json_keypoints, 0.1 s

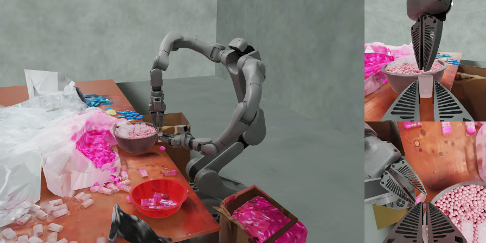R 480 -86 154, 1 4 -100, 97 -24 -1, 9. L 465 -64 110, 49 -87 -10, -87 -49 -1, 33. Camera 983 1678 869, -33 -88 -34, -94 35 0
{"right": {"points": [479.1, -91.6, 273.4, 465.8, -82.8, 153.6, 493.7, -89.9, 153.4]}, "left": {"points": [406.1, 39.6, 122.5, 441.8, -77.4, 110.3, 487.8, -51.4, 110.6]}}

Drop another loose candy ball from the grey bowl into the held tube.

{"right": {"points": [475.2, -86.6, 272.2, 464.1, -78.3, 152.4, 487.6, -84.4, 152.3]}, "left": {"points": [406.1, 39.6, 122.5, 446.1, -74.9, 110.3, 483.6, -53.8, 110.5]}}
